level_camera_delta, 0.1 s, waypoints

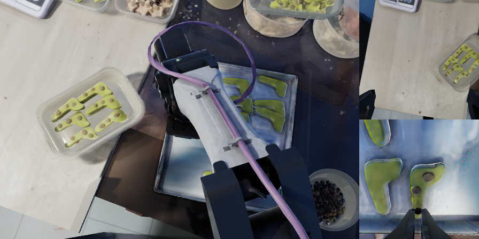R 15 719 195, 0 100 -1, -16 -1 -99, 6. L -339 428 199, 8 88 47, 98 1 -19, 90. Camera 756, 0 96 27, 100 0 0

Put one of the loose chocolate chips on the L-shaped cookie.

R498509501500501500496 L500500500
